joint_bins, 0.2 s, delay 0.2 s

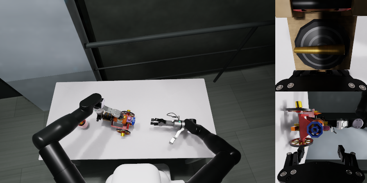R joints 54 50 -95 -69 -58 -37 -63, 406 -123 138, 16 99 0, -1 0 100, 67. L joints -108 33 131 -82 -24 22 -63, 481 227 98, 2 5 -100, -96 28 0, 14. Camera 50 -2 1277, 46 -3 -89, -6 -100 0

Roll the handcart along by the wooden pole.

128 128 128 128 128 128 128 255 132 127 128 147 134 101 126 0
